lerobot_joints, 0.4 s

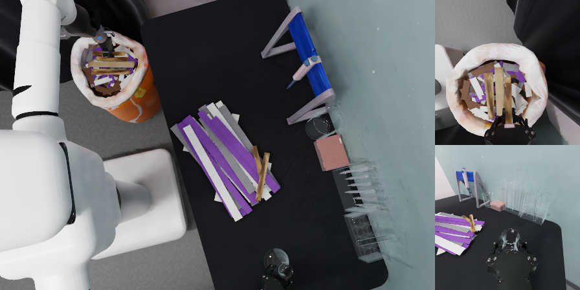R joints -6 56 -6 -84 47 -5 34, 488 -333 139, 78 57 -26, 59 -81 0, 39. L joints -41 79 129 -59 96 4 23, 54 637 -117, 0 -2 -100, 26 97 -2, 17. Camera 347 -67 1154, 4 16 -99, 97 -24 0
{"right_j1.pos": -6.4, "right_j2.pos": 55.8, "right_j3.pos": -5.9, "right_j4.pos": -84.2, "right_j5.pos": 47.3, "right_j6.pos": -4.5, "right_j7.pos": 34.5, "right_grip.pos": 57, "left_j1.pos": -41.2, "left_j2.pos": 79.0, "left_j3.pos": 128.7, "left_j4.pos": -58.9, "left_j5.pos": 96.3, "left_j6.pos": 4.1, "left_j7.pos": 23.0, "left_grip.pos": 25}

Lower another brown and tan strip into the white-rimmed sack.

{"right_j1.pos": -6.4, "right_j2.pos": 55.8, "right_j3.pos": -5.9, "right_j4.pos": -84.2, "right_j5.pos": 47.3, "right_j6.pos": -4.5, "right_j7.pos": 34.5, "right_grip.pos": 0, "left_j1.pos": -35.2, "left_j2.pos": 72.5, "left_j3.pos": 128.3, "left_j4.pos": -51.5, "left_j5.pos": 90.9, "left_j6.pos": 7.0, "left_j7.pos": 24.4, "left_grip.pos": 21}
